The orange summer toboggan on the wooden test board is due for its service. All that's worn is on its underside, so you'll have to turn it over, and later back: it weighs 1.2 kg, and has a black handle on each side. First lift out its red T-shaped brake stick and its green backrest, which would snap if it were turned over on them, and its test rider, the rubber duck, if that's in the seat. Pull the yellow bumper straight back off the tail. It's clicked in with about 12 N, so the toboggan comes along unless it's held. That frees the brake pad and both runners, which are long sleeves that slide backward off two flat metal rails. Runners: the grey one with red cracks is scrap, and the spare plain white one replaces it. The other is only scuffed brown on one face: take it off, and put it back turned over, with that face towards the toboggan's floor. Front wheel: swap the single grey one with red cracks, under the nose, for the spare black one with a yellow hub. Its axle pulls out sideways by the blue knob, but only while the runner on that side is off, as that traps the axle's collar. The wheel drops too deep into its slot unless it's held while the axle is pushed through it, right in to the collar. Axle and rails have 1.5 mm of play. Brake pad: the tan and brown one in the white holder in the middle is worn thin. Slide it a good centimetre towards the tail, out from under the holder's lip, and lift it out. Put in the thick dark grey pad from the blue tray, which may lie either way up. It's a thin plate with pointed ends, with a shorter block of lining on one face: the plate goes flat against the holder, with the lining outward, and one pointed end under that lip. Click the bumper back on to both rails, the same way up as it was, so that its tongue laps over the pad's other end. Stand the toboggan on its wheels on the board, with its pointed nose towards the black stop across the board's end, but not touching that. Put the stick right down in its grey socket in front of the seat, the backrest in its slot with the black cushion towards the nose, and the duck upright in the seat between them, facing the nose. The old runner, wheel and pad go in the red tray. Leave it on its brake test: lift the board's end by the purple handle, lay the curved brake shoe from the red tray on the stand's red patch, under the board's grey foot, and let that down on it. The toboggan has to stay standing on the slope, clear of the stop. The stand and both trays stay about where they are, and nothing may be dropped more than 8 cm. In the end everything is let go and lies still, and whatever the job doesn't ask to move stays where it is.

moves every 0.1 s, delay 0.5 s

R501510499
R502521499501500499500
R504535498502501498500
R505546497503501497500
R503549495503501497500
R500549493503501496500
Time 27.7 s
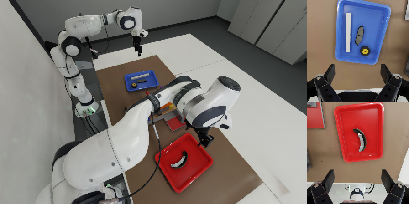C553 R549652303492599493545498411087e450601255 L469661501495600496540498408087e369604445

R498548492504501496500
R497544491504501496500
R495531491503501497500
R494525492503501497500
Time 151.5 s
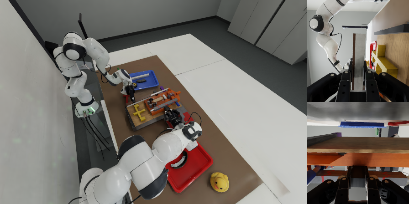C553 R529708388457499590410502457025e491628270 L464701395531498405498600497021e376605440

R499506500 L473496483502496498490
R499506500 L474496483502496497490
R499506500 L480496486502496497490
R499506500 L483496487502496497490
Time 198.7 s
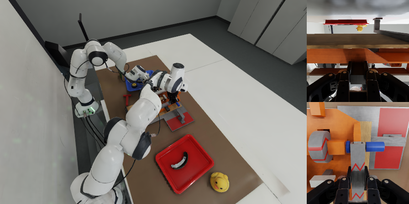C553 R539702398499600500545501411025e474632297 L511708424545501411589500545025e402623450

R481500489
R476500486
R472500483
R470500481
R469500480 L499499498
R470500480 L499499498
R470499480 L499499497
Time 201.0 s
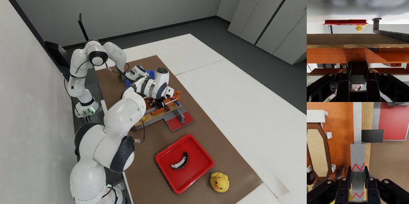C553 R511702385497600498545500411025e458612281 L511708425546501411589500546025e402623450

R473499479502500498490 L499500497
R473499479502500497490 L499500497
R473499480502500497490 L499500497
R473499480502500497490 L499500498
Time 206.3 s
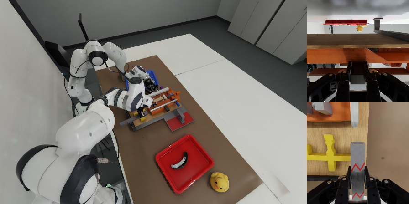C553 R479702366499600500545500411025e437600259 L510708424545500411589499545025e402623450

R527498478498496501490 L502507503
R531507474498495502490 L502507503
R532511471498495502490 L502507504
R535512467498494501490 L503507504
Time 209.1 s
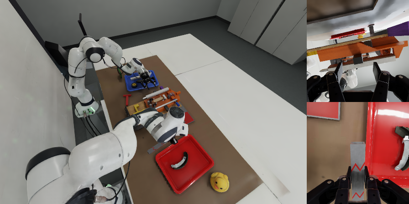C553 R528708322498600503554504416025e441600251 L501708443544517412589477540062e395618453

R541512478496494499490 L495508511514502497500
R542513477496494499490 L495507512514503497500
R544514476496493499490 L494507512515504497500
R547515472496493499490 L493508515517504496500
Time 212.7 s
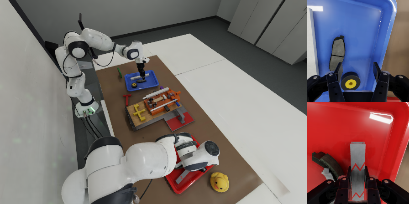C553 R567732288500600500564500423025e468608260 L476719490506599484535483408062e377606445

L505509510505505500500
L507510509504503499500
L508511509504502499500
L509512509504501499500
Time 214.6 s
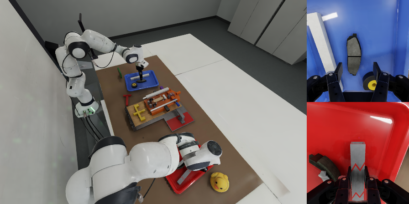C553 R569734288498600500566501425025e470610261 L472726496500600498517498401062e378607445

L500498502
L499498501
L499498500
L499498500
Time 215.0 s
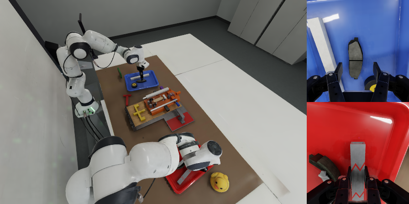C553 R569734288498600500566501425025e470610261 L474727497501600499516499401062e380607445

L499498500
L499498500
hold
L498499499
L498499499
L498499499
R500504500 L498505499
R500508500 L498511499
R500511500 L498518499
R500513500 L499524499
R501510501 L500527499
R502506501 L500528498
R502503502 L500526496
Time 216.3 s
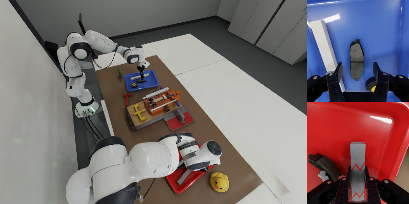C553 R569734288498600499566501425025e470610261 L474727498501600500516500401062e381608445

R502501502 L500524495
R502501502501501498521 L500517494498499498500
R502501502501501498521 L500511493497499498500
R501501502501501498521 L500506492497499498500
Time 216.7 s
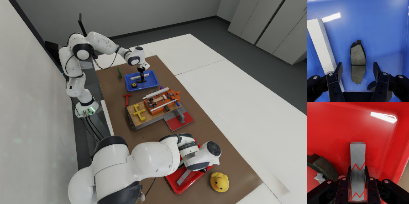C553 R568737288497600498566501425025e471610262 L474732499499600501516501401062e384609446

R500501501501501499513 L501503492497499497500
L501502492497499497500
R499502501 L501502492497499497500
R499502501 L501502492497499497500
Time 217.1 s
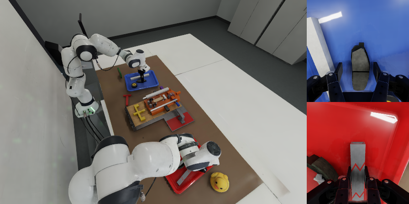C553 R569737288497600499566501425029e472611262 L474738500498600503515503401062e387611446

R499501501 L501502492497499497500
R499502501 L501502492497499497500
R499502501 L500503493497499498500
R499502501 L498502495
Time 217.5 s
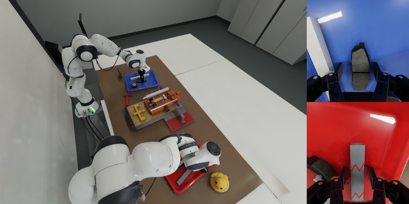C553 R569737288498600499566501425046e472611262 L474738500498600503515503401062e387611446

R499502501 L498500498
R499490501 L498499499
R499478501 L498499499
R499463502 L498499499
R496450502 L499499499
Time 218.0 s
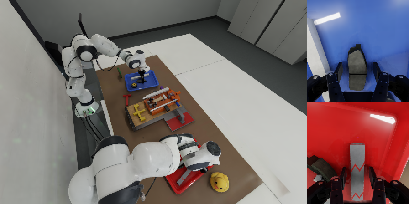C553 R569737288498600499566500425046e472611262 L475739498500600501516501401062e388611446

R493456500 L499499499
R486462511500502500511 L499499499
R479471522500503501511 L498499500
R478479524499503501510 L498499500
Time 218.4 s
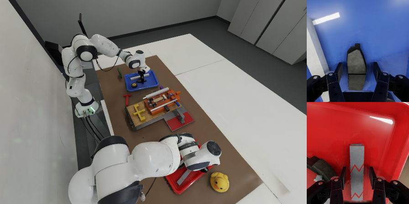C553 R570736288499600499566500425046e471610261 L475739498500600500516500401062e388611446

R475482531499503501500 L498499500
R474483534498503501500 L499498499
R472482537499503501500 L499498499
R475484529499503501500 L499498499
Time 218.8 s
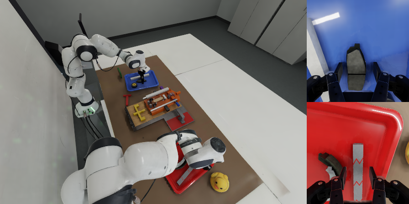C553 R570724291499600501566501425051e467608260 L475739498500600500516500401062e388611446

R476483529499503501500 L499498499
R476482530498504501500 L499498499
R474481534498504501500 L499498499
R478483529498503501500 L499498499
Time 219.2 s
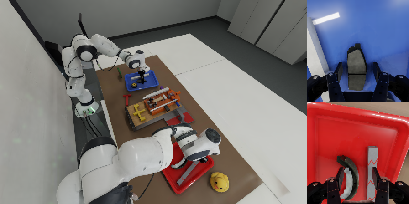C553 R566720301499600501564501423056e464606260 L474739498500600500516500401062e387611446

R477483530498503500500 L499498499
R477482530499503500500 L499498499
R475481534499504500500 L499498499
R478483527499503501500 L498499499
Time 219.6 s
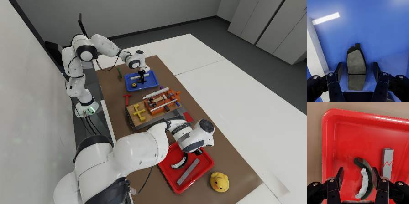C553 R560717311499600501563502422056e461606261 L474739498500600500516500401062e387611446

R477483529498503501500
R477483530498504501500
R476482535498504500500
R479484528498503500500
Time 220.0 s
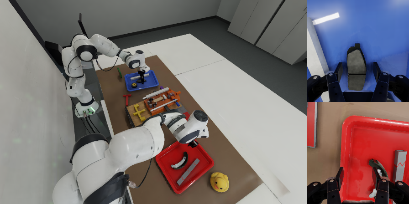C553 R555714322499600501561501421056e460606263 L475739498500600500516500401062e387611446

R479485530498503500500
R479485531498504501500
R478484535498504501500
R483488529498503501500
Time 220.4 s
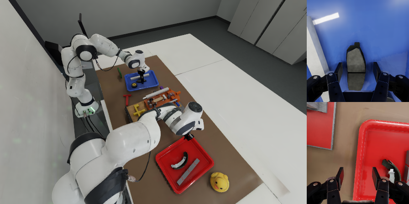C553 R550710332499600502559502419056e458605264 L474739497500600499516499401062e387611446

R483489532498503500500
R483490534498504500500
R481489538497504501500
R484490532497503501500
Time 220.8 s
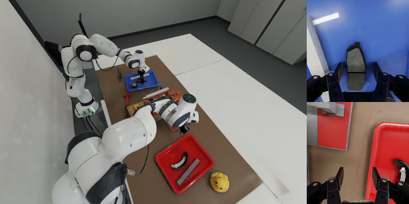C553 R543705344499600502557502418056e457606266 L474739497500600499516499401062e387611446

R484490534497503501500
R484489535498503500500
R482488539498504500500
R484490532498503500500
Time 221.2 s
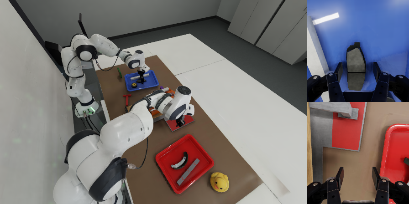C553 R538701354499600502555502416056e457606269 L474739497500600499516499401062e387611446

R483490534498503500500
R483489535497503500500
R481488539497504500500
R484490533497503500500
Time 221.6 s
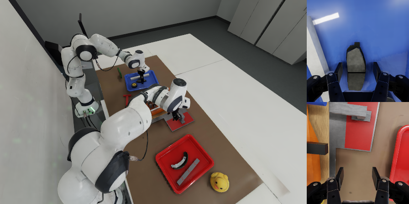C553 R534698363499600502553502416056e458608272 L474739497500600499516499401062e387611446

R484490536498503500500
R484489537498503500500
R482488541498504500500
R484490534498503500500
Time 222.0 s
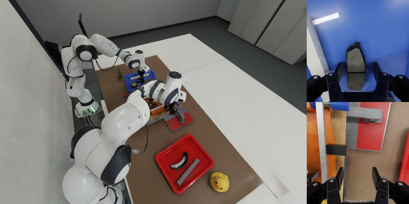C553 R529695373499600502552502414056e458610276 L474739497500600499516499401062e387611446

R483490536498503500500
R483490536498503500500
R483489536498503500500
R486492529498503499500
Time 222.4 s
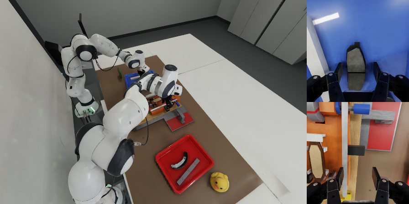C553 R524692383499600502550502413056e460613281 L474739497500600499516499401062e387611446

R488497526498503499500
R489501523498503499500
R490503520498502500500
R490503517
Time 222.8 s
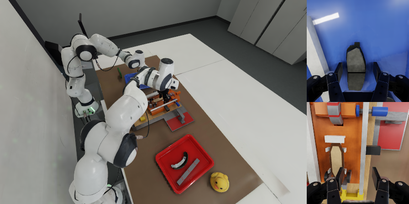C553 R520688393499600502548503412056e461616287 L474739497500600499516499401062e387611446

R492505512
R494507508
R494508505
R494508503
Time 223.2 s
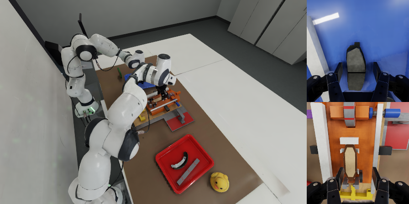C553 R517687401499600503546503411056e462620292 L474739497500600499516499401062e387611446

R494509504
R494508504
R494506504
R495504504
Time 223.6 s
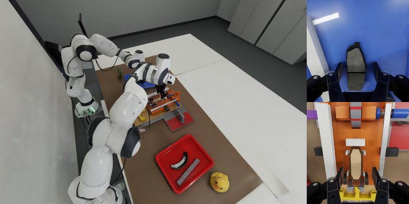C553 R516689404498600502545503411056e463623295 L474739497500600499516499401062e387611446

R495502504
R495502504
R495501504
R495501504
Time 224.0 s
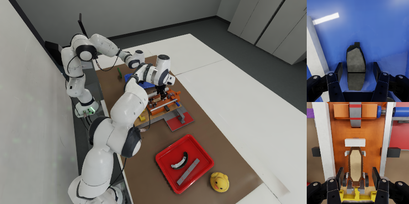C553 R516691404498600501545502411056e463624296 L474739497500600499516499401062e387611446

R495501504
R495501504
R495501504
R495502504
R497502502
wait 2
R502501499
